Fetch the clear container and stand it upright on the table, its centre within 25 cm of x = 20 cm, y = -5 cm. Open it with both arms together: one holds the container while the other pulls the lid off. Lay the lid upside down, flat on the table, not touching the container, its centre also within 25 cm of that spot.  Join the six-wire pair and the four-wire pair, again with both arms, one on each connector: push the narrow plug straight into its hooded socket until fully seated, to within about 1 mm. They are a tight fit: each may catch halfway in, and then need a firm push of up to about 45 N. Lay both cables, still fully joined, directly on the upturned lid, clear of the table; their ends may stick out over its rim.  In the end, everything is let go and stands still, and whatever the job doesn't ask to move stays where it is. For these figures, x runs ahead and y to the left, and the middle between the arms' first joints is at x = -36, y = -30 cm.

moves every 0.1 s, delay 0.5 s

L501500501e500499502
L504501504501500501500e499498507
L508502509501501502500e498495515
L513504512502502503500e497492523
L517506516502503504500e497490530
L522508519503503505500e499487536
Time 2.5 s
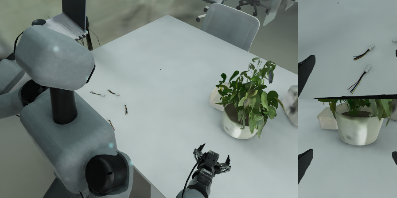C547 R570712380551527582585500447101e462719267 L416706500575559531536504407100e315684401

L527508522504503506500e500485542
L532510522505504506500e503482547
L537511523505505507500e507480553
L541514523506505508500e512478557
L546514523507505509500e518476560
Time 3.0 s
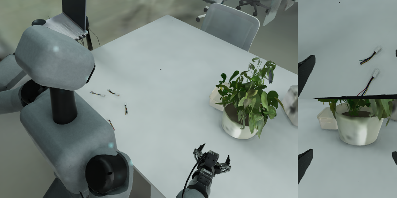C547 R570712380551527582585500447101e462719267 L422707507573561532533509406100e315681412

L550516521508506509500e524475561
L555517518509507509500e531474562
L558519515510507509500e538474561
L561519511511507509500e545473559
L564519507512508509500e552474556
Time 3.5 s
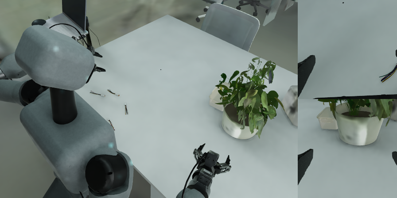C547 R570712380551527582585500447101e462719267 L440712520567566535525524406100e319672437

L567519502513509509500e560475552
L568517498515509508500e565475546
L570514493516510507500e570476540
L570515486516511506500e574479533
L569515480516511505500e576482526
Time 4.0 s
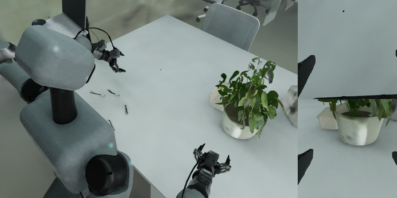C547 R570712380551527582585500447101e462719267 L469719528561568541510544411100e337658466

L568514473516511504500e577485518
L567512467517512503500e578487511
L565510462517513501500e577489504
L561508457516513500500e574491497
L558507454515513499500e571494491
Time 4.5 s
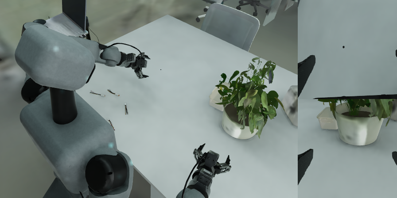C547 R570712380551527582585500447101e462719267 L505726526561562550490568428100e372647487

L554505450514513498500e567496487
L548504449514513498500e562498483
L544502447513512497500e556499480
L539501448511512497500e550500479
L532502450509511497500e543501479
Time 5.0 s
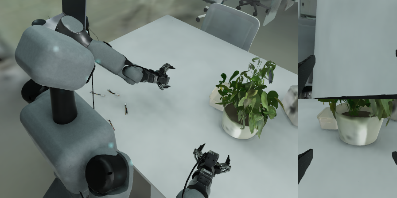C547 R570712380551527582585500447101e462719267 L538729508572546552477586455100e409641490

L526500456508509496500e536502480
L521501460507508497500e530502482
L516501468505507497500e523502485
L511500477504505498500e516501489
L506501487502503499500e509501493
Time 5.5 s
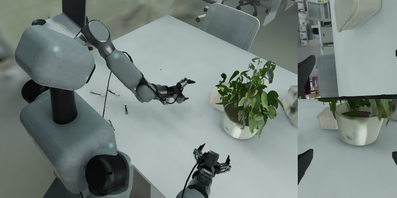C547 R570712380551527582585500447101e462719267 L561729482585530543476595481100e438640481

L502501495e504500497
hold
hold
hold
hold
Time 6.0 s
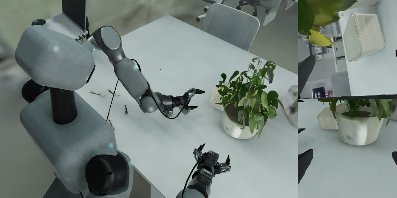C547 R570712380551527582585500447101e462719267 L570728465591522535480598493100e451640473

L510507504501500498460
L520515508502501496460
L524520510502502495460
L523521512502501494470e506541500
L522518513502501495482e504542501
L521518513501500496491
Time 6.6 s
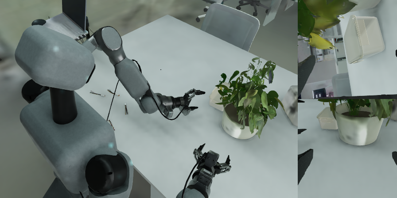C547 R570712380551527582585500447101e462719267 L571728465591521535480598494096e452642472

L519509511501500497500
L516504506
L515500506e500514500
L515500505e498515501
L508500505499499499473
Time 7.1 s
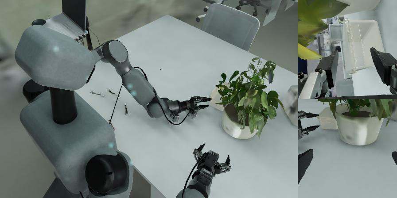C547 R570712380551527582585500447101e462719267 L582737469594511532489599497043e456656471

L502500503500499499473
L500500500500500500481
L500500500500500500491
L500500500500500500491
L500500499500500500491
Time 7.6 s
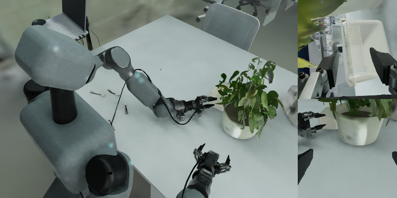C547 R570712380551527582585500447101e462719267 L590738472594509532491600498038e458664470

L489500506500504500490
L477500514500508500490
L469500524501508501490
L469500523501508501490
L470500519500509500490e470493520
L470500520500509500490e469495519
L481500515500505500518
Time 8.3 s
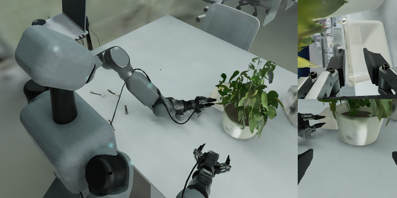C547 R570712380551527582585500447101e462719267 L588738472596509528491600498025e455664471

L494500506500501500518
L500499499500500500514
hold
hold
hold
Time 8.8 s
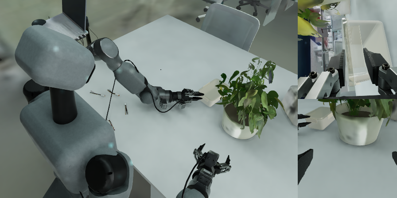C547 R570712380551527582585500447101e462719267 L574738482599509513491600500026e443659481

hold
L487497496499500508500
L474496493498500516500
L469489492498500518500
L468490489498501519500
L480493492478494509508
L494494497459484498508
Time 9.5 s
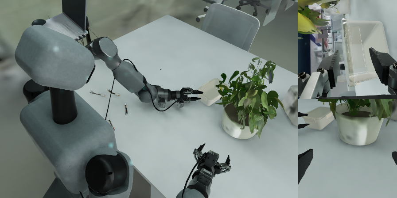C547 R570712380551527582585500447101e462719267 L572739482599512512488599499041e440657482

L499501499451480494513
L500502496450481494509
L500500498451480494512
L500499499451480494508
L500500497451481494512
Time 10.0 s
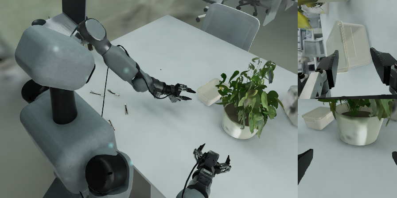C547 R570712380551527582585500447101e462719267 L560735480592537512466591476045e430640484

L500500498451481494509
L503504496472481495513
L506507494492481498509
L508511484498483500512e538504491
L508511485499483499509e544502487
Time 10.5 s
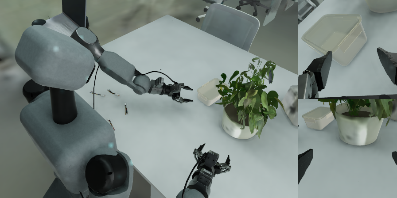C547 R570712380551527582585500447101e462719267 L560735479591540511497535406062e419656490

L507512489501483500512
L507512490500483500509
L508512493500482500512
L509511495500482499509e546509474
L513513499500486499509e540507475
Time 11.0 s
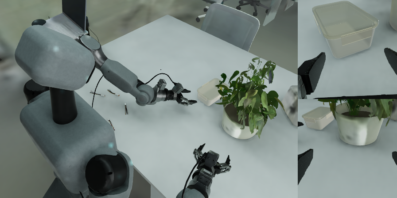C547 R570712380551527582585500447101e462719267 L563737478587539531533501406080e424666488

L515513505501491500505
L509510509500494500500
L507508508
L507506508
L507506509e506499496
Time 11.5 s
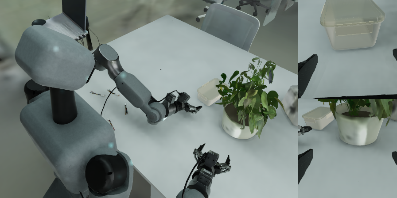C547 R570712380551527582585500447101e462719267 L567742474573538556560501420096e444671479

L506506507e506498496
L505503506
L504502506
L503503504
L503505503
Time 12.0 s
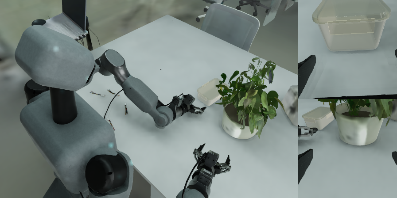C547 R570712380551527582585500447101e462719267 L572746477570538561566501425099e451674473

L503505503
L503504504
L501503502
L500502501
hold
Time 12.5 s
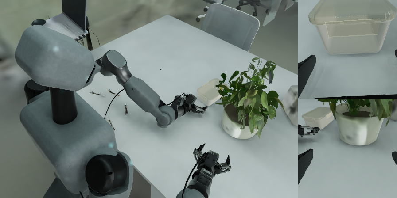C547 R570712380551527582585500447101e462719267 L574747480570538561566501425099e453674472

hold
hold
hold
hold
hold
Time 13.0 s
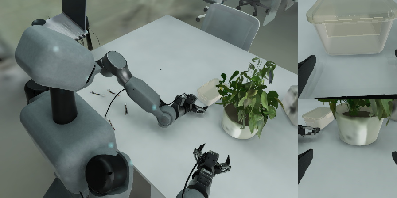C547 R570712380551527582585500447101e462719267 L575748481569538561566501425099e454674471

hold
L505500503
L510500506
L514500512
L517501516
L518501519
L516500518
L510499512e507497494
L504499506e505495497
L502497502
L500498502501500500460
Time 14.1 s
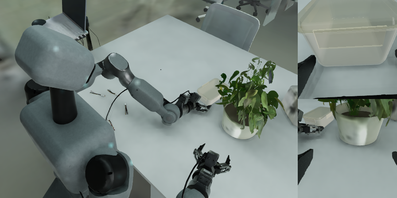C547 R570712380551527582585500447101e462719267 L582749484570538560565501424099e455676469

L500498502501500500460
L500498501501500500460
L500498501500500500460
L500498501500500500460
L500491500
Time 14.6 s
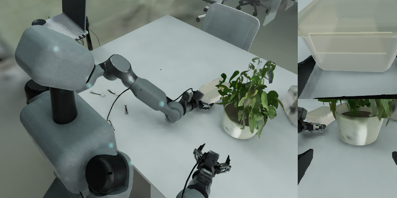C547 R570712380551527582585500447101e462719267 L585750488569539561566501425096e458676467

L500484500
L501480500
L501480500
L500488500
L500495500
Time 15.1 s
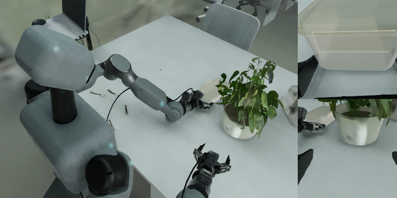C547 R570712380551527582585500447101e462719267 L585749488569538561566501425093e458675467

hold
hold
L499506500
L499511500
L500514500
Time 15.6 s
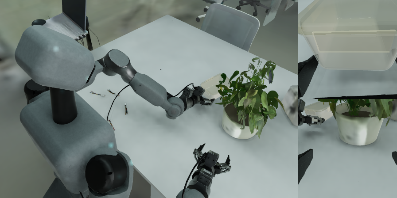C547 R570712380551527582585500447101e462719267 L585741488569538561566501425093e457671469

L500509499
L500506500
L501506500
L500507500
L500507499
L501506500
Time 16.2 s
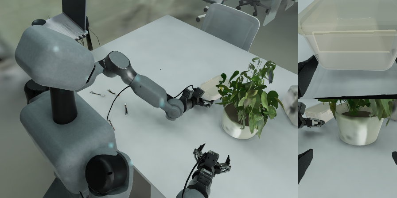C547 R570712380551527582585500447101e462719267 L585745488569539561566501425093e457673469

L501506499
L500505499
L500504499500500500514
L500502499500500500508
L501501499500501499507
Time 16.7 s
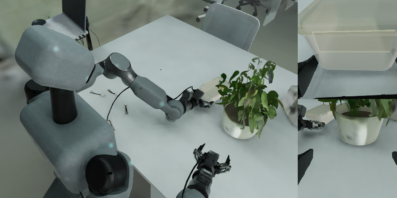C547 R570712380551527582585500447101e462719267 L585747489569539561566501425093e457674468

hold
L499502500e502498498
L499503500e503497498
hold
hold
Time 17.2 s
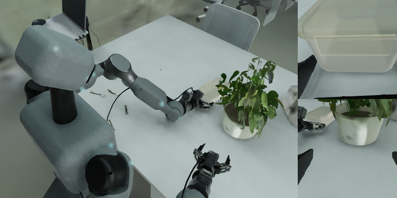C547 R570712380551527582585500447101e462719267 L585749488569538561566501425098e458675467

hold
hold
hold
hold
hold
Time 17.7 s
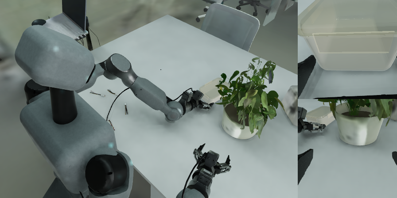C547 R570712380551527582585500447101e462719267 L585749488570538561565501424099e458675467

hold
L501500501500504500500
L502500501500508500500
L505499508501505501500
L509499510
L508498506
L502500503
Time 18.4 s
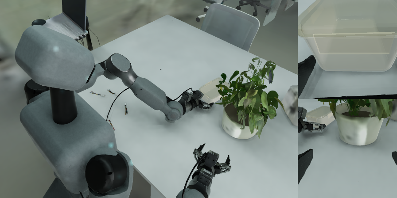C547 R570712380551527582585500447101e462719267 L586749488571538560564500423099e458674467

L499503500500500500460
L499503499499500500460
L499503499499500500460
L499503499500500501460
L499503500500500501460
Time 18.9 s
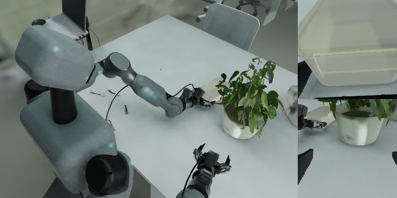C547 R570712380551527582585500447101e462719267 L589748491574538556560501420099e457674468

L499495500
L499487500
L500480500
L502475500
L502482501
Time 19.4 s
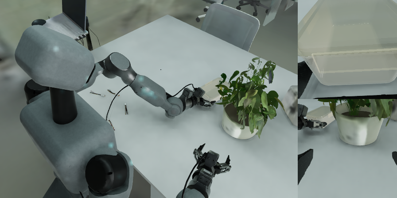C547 R570712380551527582585500447101e462719267 L589748491574538556560501420097e457674469

L502490500
L501496501
L501496501
L502495501
L502495501
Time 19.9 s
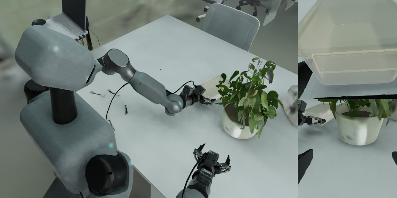C547 R570712380551527582585500447101e462719267 L588743490573539556560502420097e456670470

L501496501
L501497501
hold
hold
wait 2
L487500507500504500490
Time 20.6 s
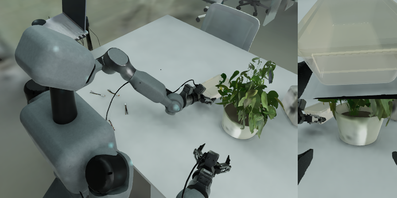C547 R570712380551527582585500447101e462719267 L588742490574539556560502420097e456669471

L474500514500507500490
Re505487488 L464502521500508500490
Re506483484 L477502509500506500490
R499503500 L478502507500506501490
L474500507500509500490
Re506485487 L464501519500508500490
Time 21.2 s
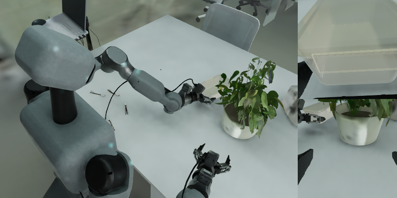C547 R570712380551527582585500447101e462718266 L586741492576538553557501418097e453668473

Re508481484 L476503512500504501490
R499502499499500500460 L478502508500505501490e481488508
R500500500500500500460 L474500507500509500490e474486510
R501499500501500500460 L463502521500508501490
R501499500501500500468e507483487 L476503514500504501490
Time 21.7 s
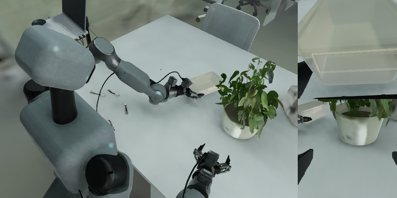C547 R570712380551526582585500447101e463715263 L572741499582538543546501411097e437663484

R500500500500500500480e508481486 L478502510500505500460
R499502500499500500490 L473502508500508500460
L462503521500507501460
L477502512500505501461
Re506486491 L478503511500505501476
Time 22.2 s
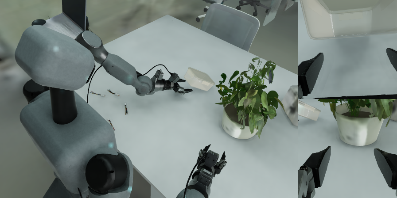C547 R570712380551526582585500447055e465711260 L559741507586538533536501407073e422658489

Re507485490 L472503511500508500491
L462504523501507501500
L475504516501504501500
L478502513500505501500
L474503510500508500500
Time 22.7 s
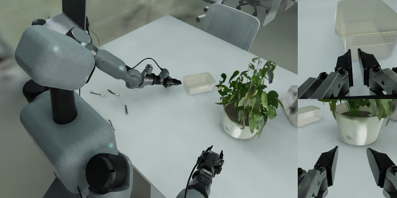C547 R570712380551526582585500447041e466708257 L547740511590538522524501403005e409656492

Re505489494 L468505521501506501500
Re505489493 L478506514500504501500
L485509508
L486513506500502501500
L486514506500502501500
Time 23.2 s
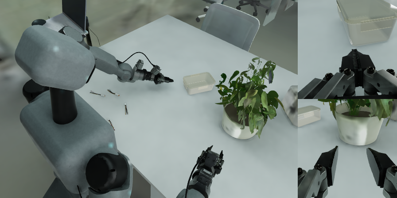C547 R570713380551527582585500447041e468704255 L535740517592537510511501401000e399655493

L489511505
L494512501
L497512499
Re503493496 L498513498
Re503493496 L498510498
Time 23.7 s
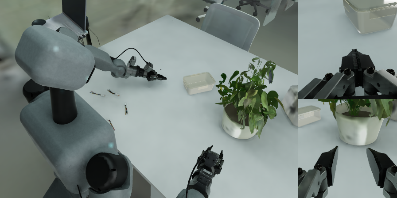C547 R570713380551527582585500447041e469702254 L526742522593537505504502400000e394656492

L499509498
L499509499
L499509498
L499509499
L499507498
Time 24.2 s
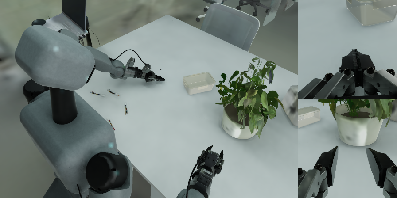C547 R570712380551526582585500447041e469701253 L524746524592538505504502400000e395658492

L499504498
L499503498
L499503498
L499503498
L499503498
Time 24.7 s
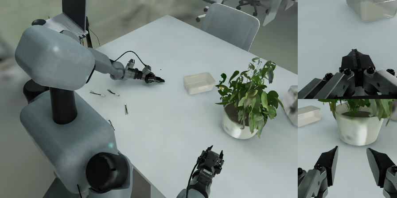C547 R570713380551526582585500447041e469700253 L524748524592538505504502400000e396660493

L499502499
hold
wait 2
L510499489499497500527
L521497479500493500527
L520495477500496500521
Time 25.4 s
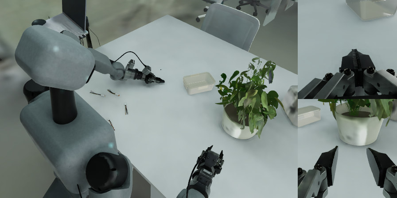C547 R570713380551526582585500447041e470700252 L524749524592538504504502400000e396660493

L520494475499497500533
L521494480500492500528
L520494477500496499520
L521494475499497499532
L521494482500492500528
L521493477500496499519
L520494480500498499525
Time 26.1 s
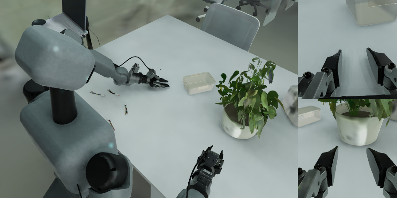C547 R570713380551526582585500447041e470700252 L531749517591539515516502401041e399658493

L517497492501495500521
L519498487500496500515
L512499491
L509501498
L509502502
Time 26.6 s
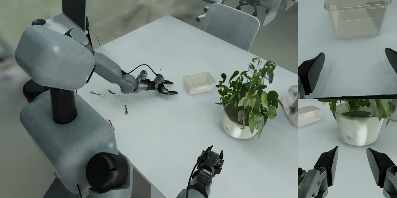C547 R570713380551526582585500447041e470700252 L541747507589538523525501403082e407658492

L510502503
L508501503
L507501503
L506500502
L506500502
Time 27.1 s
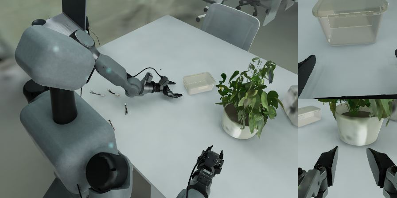C547 R570713380551526582585500447041e470700252 L547747504588539527529501404100e413658491

L506501503
L506501502
L504500502
L502499501
L501499501
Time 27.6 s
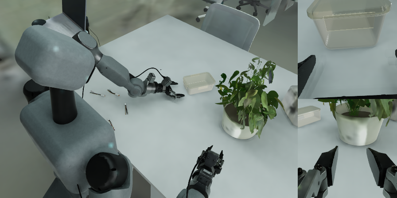C547 R570713380551526582585500447041e470700252 L550748504588539527529501404100e416660491

hold
hold
L501498501
hold
hold
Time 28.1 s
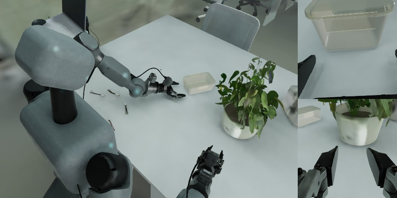C547 R570713380551526582585500447041e470700252 L552749505588539528529501404100e418661490

hold
L505500502
L508500504
L509500504
L507501504
L505501502
L504501502
L504502502500499500500
L505502502e509498498
L505501501e509497498
L503500501
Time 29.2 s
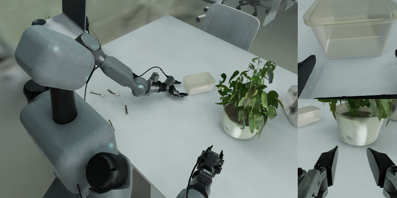C547 R570713380551526582585500447041e470700252 L555748506588538528529502404100e420661490

L500499502
L499499501
hold
hold
hold
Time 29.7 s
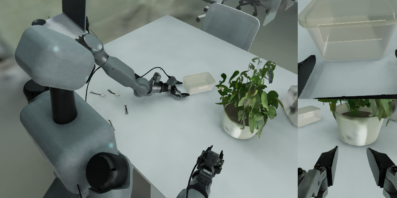C547 R570713380551526582585500447041e470700252 L558749507588538528530501405100e423661489

hold
L504500501
L508500502
L513500504
L516502505
L517502506
L516501506
L511501504e513499495
L505501502e509497497
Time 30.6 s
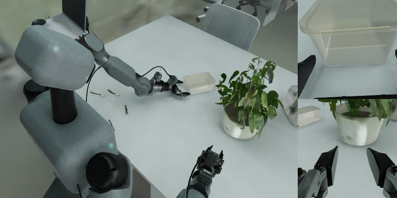C547 R570713380551526582585500447041e470700252 L560748508588538528530502405100e425662488

hold
L501499502500500500460
L501499501500500500460
L501499501500500500460
L501499500500500500460
